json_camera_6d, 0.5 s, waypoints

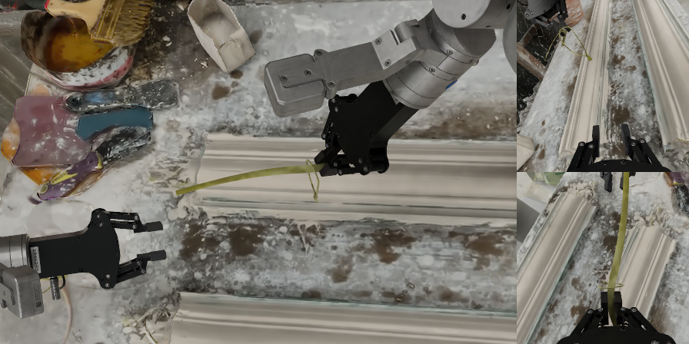R 74 -11 743, -43 51 74, -34 -86 39, 7. L -125 81 832, 97 -12 21, 10 99 13, 27. Camera 866, -20 -33 -92
{"right": {"position": [0.074, -0.011, 0.743], "rotation": [-0.833, 0.088, -0.547, -0.344, -0.856, 0.386], "gripper": 0.007}, "left": {"position": [-0.125, 0.081, 0.832], "rotation": [0.226, 0.104, -0.969, 0.099, 0.987, 0.129], "gripper": 0.027}}

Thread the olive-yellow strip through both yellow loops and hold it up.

{"right": {"position": [0.074, -0.011, 0.744], "rotation": [-0.833, 0.088, -0.546, -0.344, -0.855, 0.387], "gripper": 0.003}, "left": {"position": [-0.160, 0.087, 0.838], "rotation": [0.351, 0.421, -0.836, -0.107, 0.906, 0.411], "gripper": 0.028}}
